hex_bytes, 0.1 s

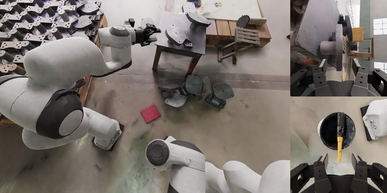R 107 682 -105, 23 95 -21, 70 -31 -65, 47. L 65 529 580, 87 31 38, 31 -95 7, 50. Camera 960, 0 94 34, 100 0 0

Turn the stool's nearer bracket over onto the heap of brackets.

80080080080080080073C7FF7FD84F800800800699
